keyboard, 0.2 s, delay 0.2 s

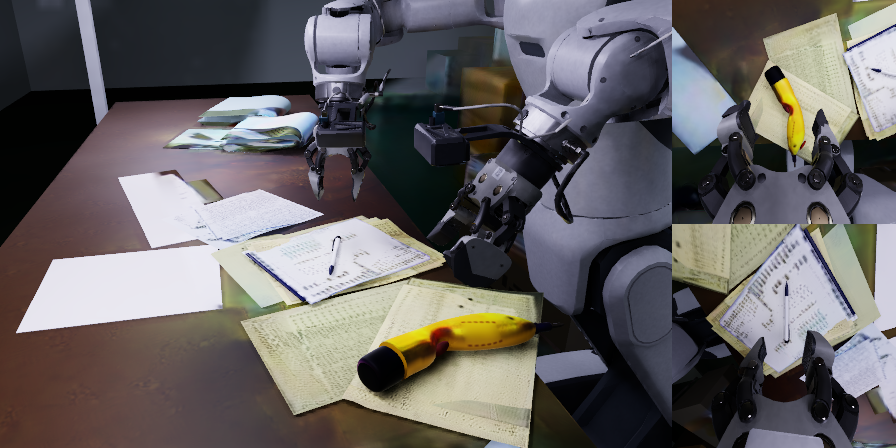R 1 321 837, -2 94 -33, -100 1 9, 51. L 125 281 548, -58 81 -9, -15 0 99, 79. Camera 433, 0 40 91, 100 0 0

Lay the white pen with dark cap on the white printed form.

R> r1 w1 z9
